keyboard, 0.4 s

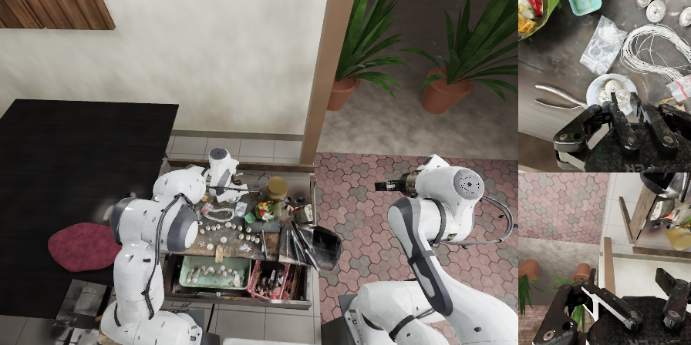R 426 834 474, -5 87 49, -100 -1 -8, 88. L -170 1194 632, 0 100 0, -93 0 -36, 27. Camera 1240, -2 84 54, 100 2 0

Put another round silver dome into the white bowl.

L> d3 f2 w13 x10
